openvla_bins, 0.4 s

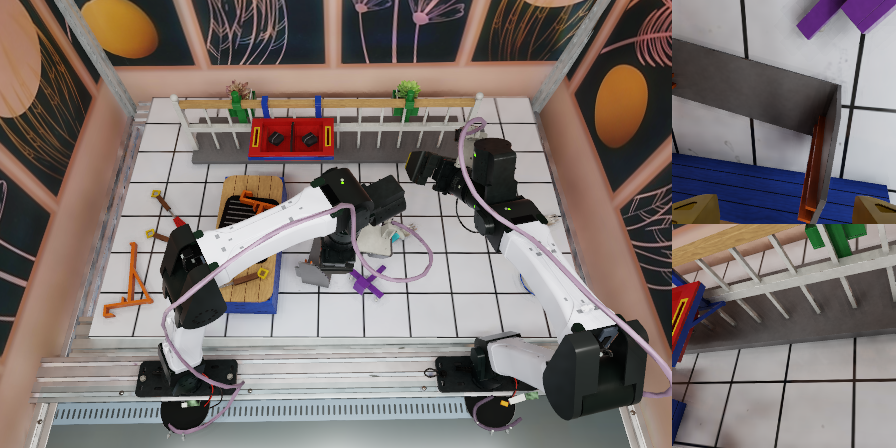R 198 -121 882, -36 -47 81, 89 8 44, 93. L 1 49 863, -8 31 95, 0 95 -31, 46. Camera 945, 0 -48 -88

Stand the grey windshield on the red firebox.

128 128 128 128 128 128 255 129 144 139 115 119 153 129
